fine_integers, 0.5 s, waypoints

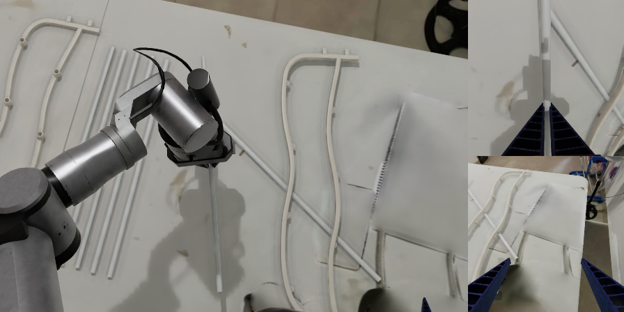R 246 -318 152, 80 21 -56, 25 -97 -1, 103. L 420 154 69, 4 -14 -99, 28 -95 15, 9. Camera 134 47 1162, 27 6 -96, 21 -98 0
24631,-31819,15225,-26492,-3303,-14014,10340,42016,15447,6872,29640,4296,355,901

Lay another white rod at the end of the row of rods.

24631,-31819,15225,-26492,-3303,-14014,10340,41867,25686,5920,31242,491,-6,0
